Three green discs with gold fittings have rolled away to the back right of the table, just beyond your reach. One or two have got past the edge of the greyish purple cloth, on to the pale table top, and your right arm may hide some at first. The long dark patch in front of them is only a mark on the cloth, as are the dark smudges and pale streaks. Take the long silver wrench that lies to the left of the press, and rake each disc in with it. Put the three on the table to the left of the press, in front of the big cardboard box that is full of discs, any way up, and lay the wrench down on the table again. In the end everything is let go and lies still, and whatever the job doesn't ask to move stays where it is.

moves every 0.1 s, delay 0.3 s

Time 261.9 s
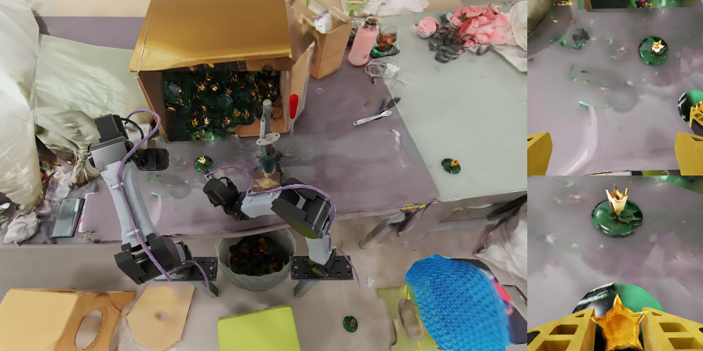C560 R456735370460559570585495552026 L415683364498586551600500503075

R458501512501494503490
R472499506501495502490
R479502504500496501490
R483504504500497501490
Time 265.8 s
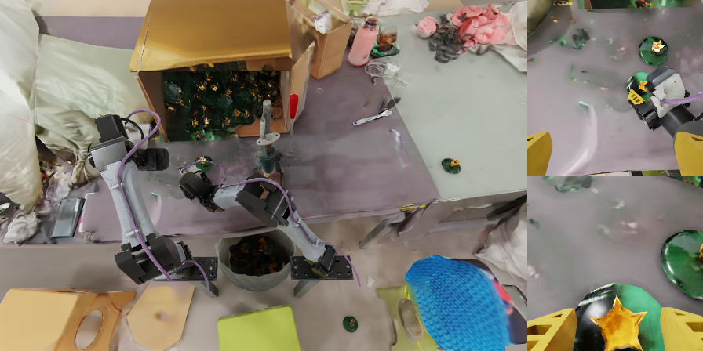C560 R432745380452556568581498559051 L415683364498586551600500503075

R509485488
R518472475
R531468470500503500500
R538465471500506501500
R538473473500508500500
R545487476499511499500
R550497477498513497500
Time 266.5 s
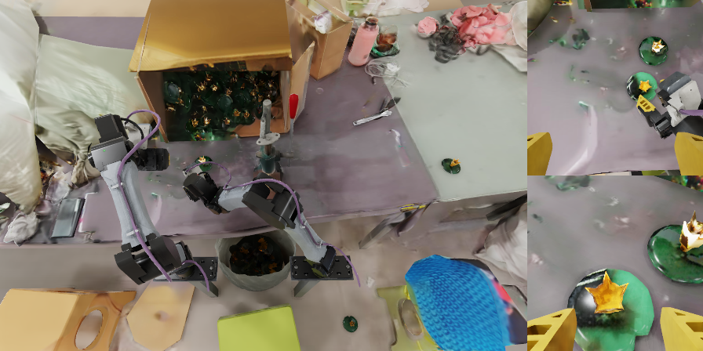C560 R439737375452555568581498559051 L415683364498586551600500503075

R552500478497513497500
R552496479498514498500
R553494479498514499500
R553495479498514498500
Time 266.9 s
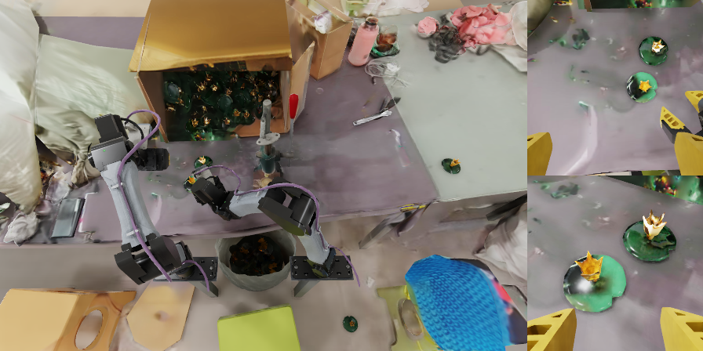C560 R450734369457555572585498552051 L415683364498586551600500503075

R555497480498514498500
R556499481498514497500
R557502481498513496500
R558502481498513496500
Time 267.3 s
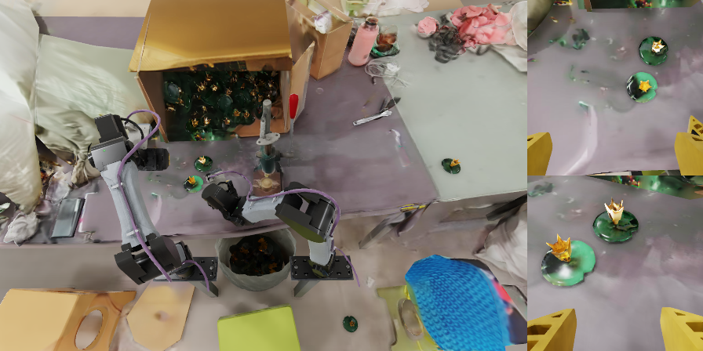C560 R463730365464554576590499543051 L415683364498586551600500503075

R559503481497513496500
R558503482497513496500
R560504484498512495500
R562506485498512494500
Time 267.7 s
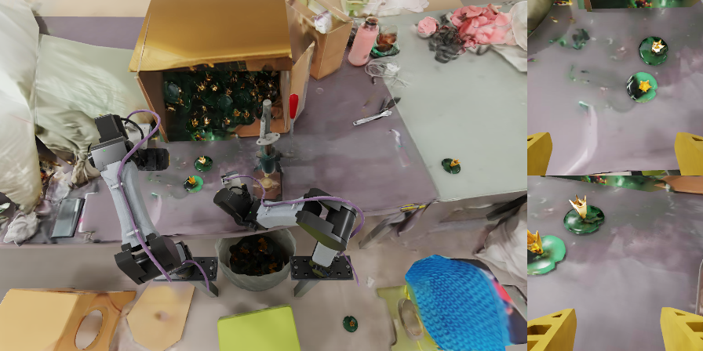C560 R476727361471554579594500534051 L415683364498586551600500503075

R563508486497512494500
R563507489497512494500
R565508492497512494500
R564511492497511493500
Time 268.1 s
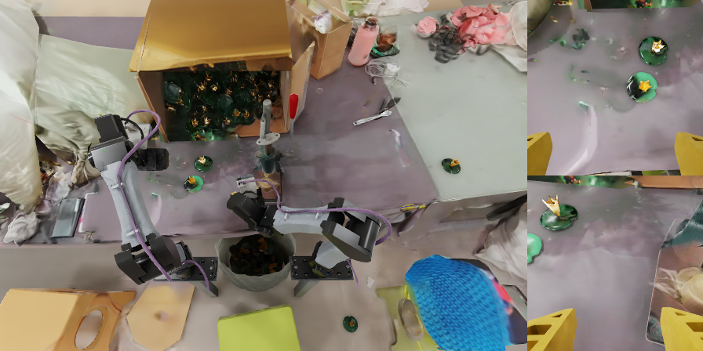C560 R489724357476554581596502527051 L415683364498586551600500503075

R563513495497509493500
R561514498497507492500
R557515499496504492500
R552517500495501492500
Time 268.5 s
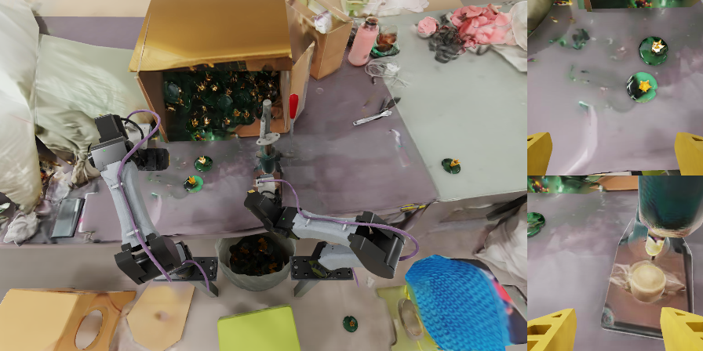C560 R505722358484553583599504517051 L415683364498586551600500503075

R548519500495499492500
R544521500494498493500
R541520500494497494500
R538518501495497495500
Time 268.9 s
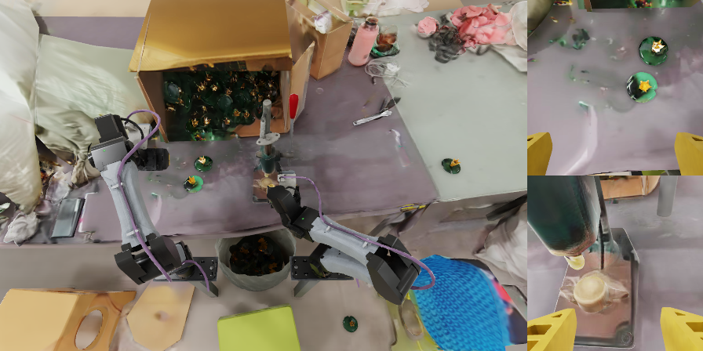C560 R523721362493551586600502507051 L415683364498586551600500503075

R535517500496497496500
R533516501497497498500
R533513502498497499500
R531511503499497500500
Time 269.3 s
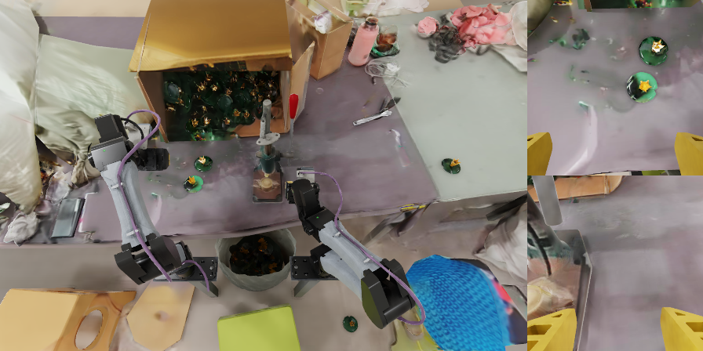C560 R539723366501554584600498500051 L415683364498586551600500503075

R529510503499497500500
R528512504499498500500
R528512504499498500500
R529509505500499500500
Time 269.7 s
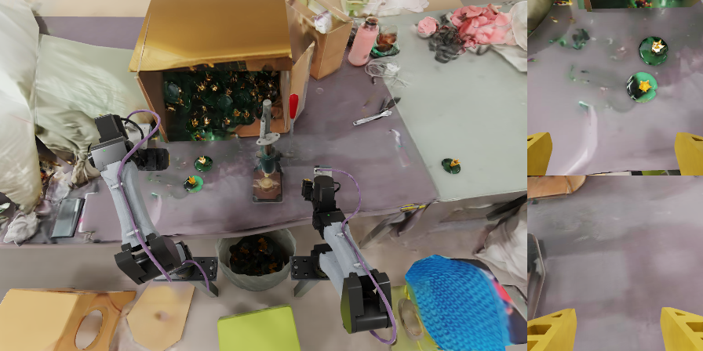C560 R554724368507554584600497493051 L415683364498586551600500503075

R531507506501500500500
R530501509503500500500
R532498511504501500500
R533493514506501499500
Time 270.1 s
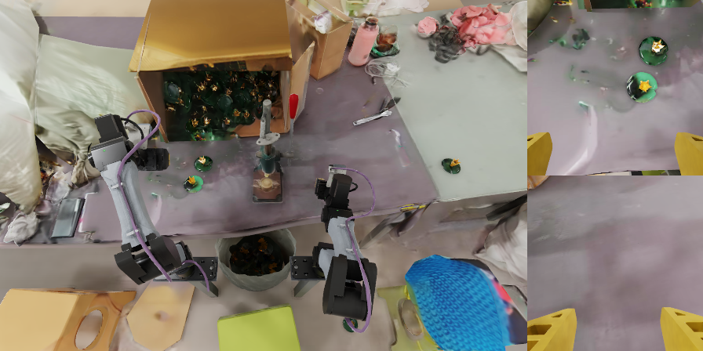C560 R567728370513558581599497486051 L415683364498586551600500503075

R534491515507501499500
R536492514506502499505
R537492514506503498505
R536493513505503498500
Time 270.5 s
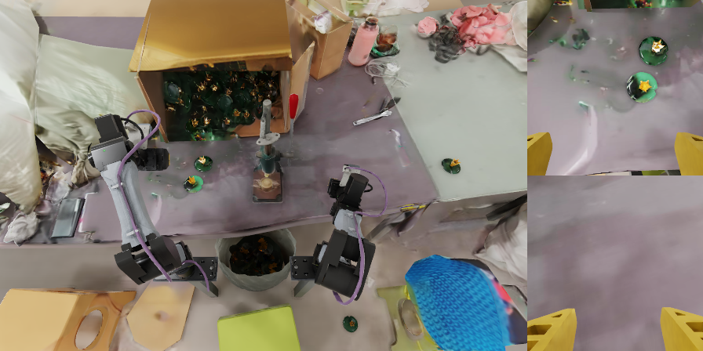C560 R581731372519558579598497479051 L415683364498586551600500503075

R536494513505504498500
R538495512504504499500
R538496511504505499500
R539496510504505499500
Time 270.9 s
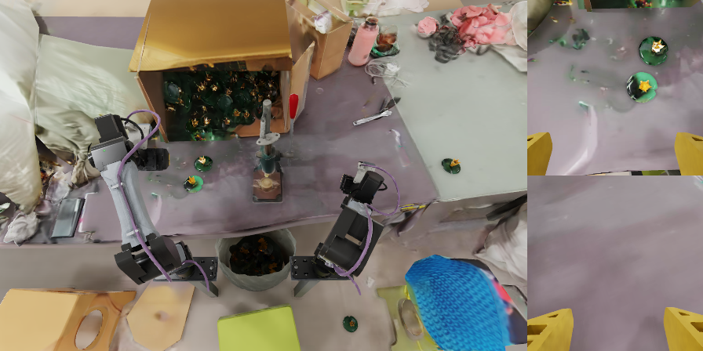C560 R594731375526557578596497471055 L415683364498586551600500503075

R538498510504505499500
R538498510503505499500
R539499510503506499500
R540499510503506499500
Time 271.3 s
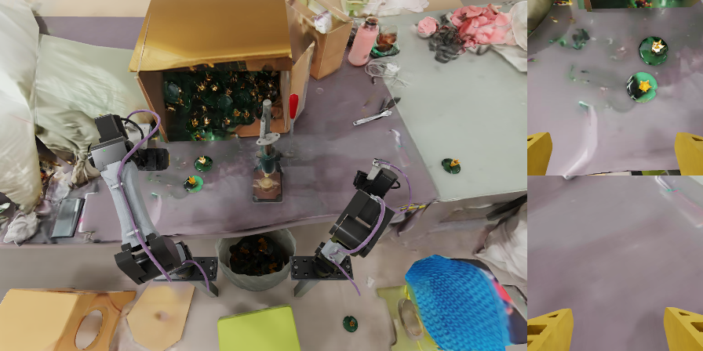C560 R610731378534555576592497461055 L415683364498586551600500503075

R540500508502507500500
R541501507502508500500
R541502507502508501500
R541504506501509501500
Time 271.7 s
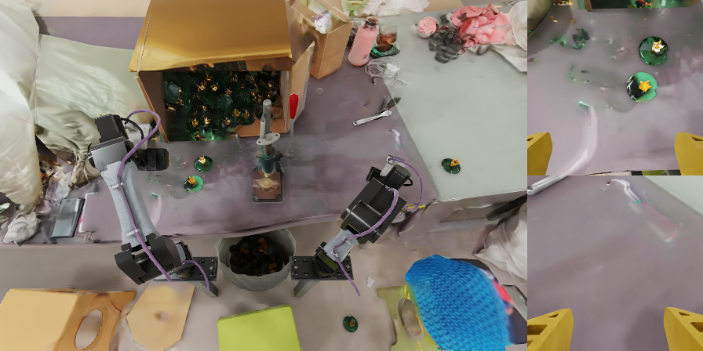C560 R622732381540553575589496455055 L415683364498586551600500503075

R542505504501510501505
R543506503501511502505
R542507503501511503500
R543509502501512503500
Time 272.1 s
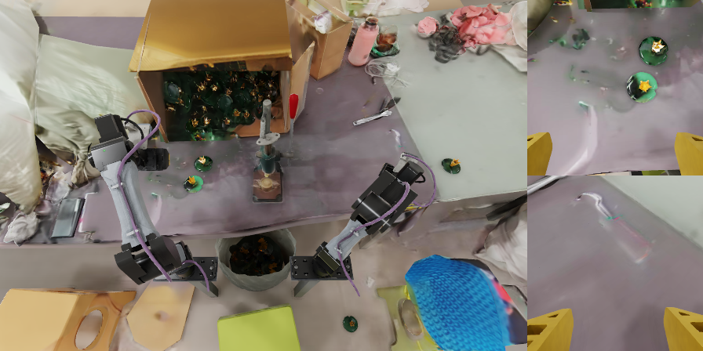C560 R637731385547551572586495448058 L415683364498586551600500503075

R542511502500512504500
R540513501500512505500
R540515500499512506500
R539518499499512506500
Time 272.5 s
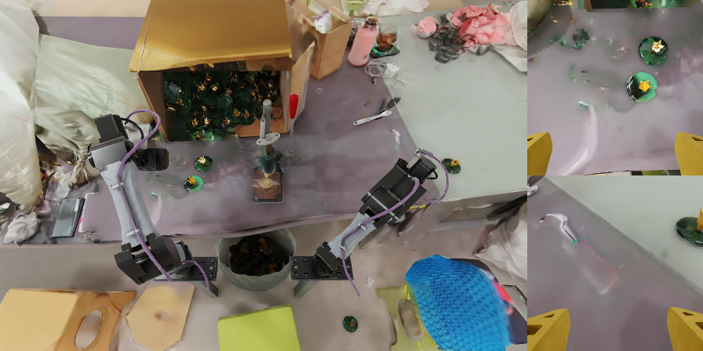C560 R650730388554548569581494441059 L415683364498586551600500503075

R538520498498512507500
R538522498498512508500
R539521498498512508500
R538521498498512508500
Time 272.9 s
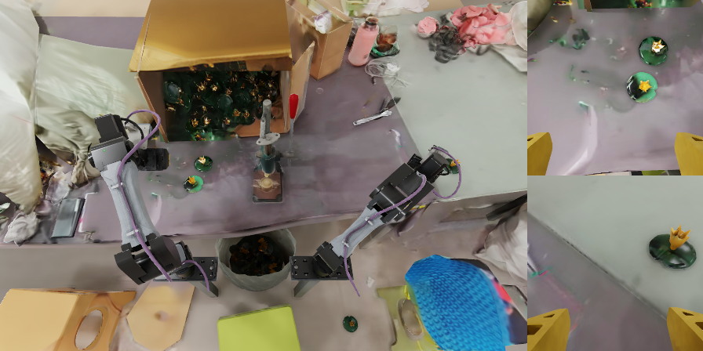C560 R665730391561545565575494434059 L415683364498586551600500503075

R534523497498512508500
R528524495498511508500
R522525495498509508500
R514524493498507508500
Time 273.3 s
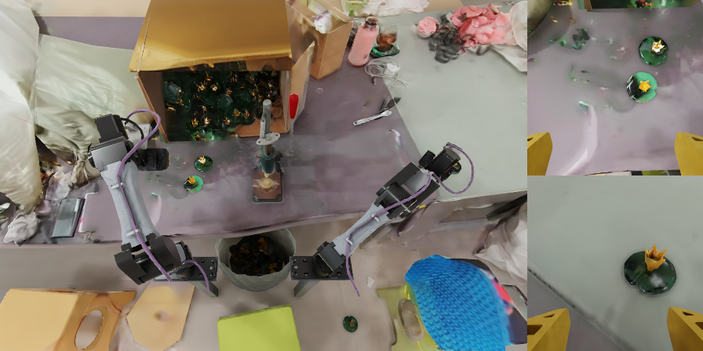C560 R680730394567544559568495427059 L415683364498586551600500503075

R511523494498507508500
R509522494498506508500
R510521495498506507500
R508521495498505507500
